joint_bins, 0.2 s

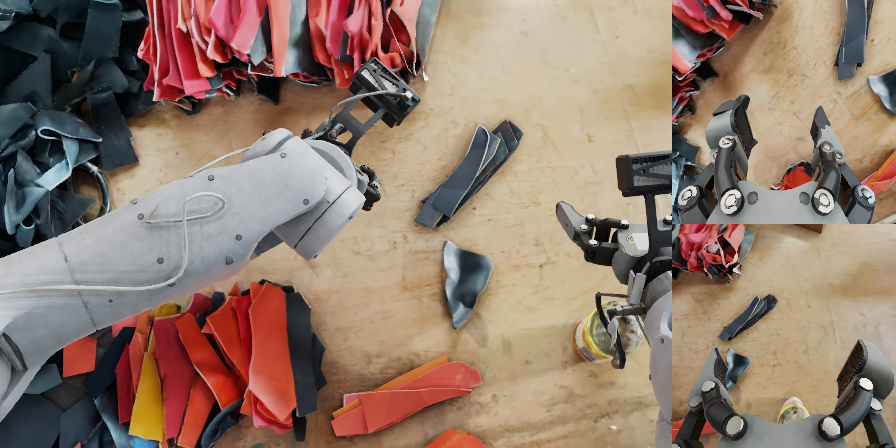R joints -88 -80 92 -125 -76 -3 63, 462 -237 205, 81 14 -57, 16 -99 -2, 121. L joints 15 -64 -4 -86 26 23 -56, 513 45 138, 44 -19 -88, -62 -77 -14, 61. Camera 191 50 1025, 27 1 -96, 4 -100 0

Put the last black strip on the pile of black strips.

128 128 128 128 128 128 128 255 127 129 127 127 128 128 127 131
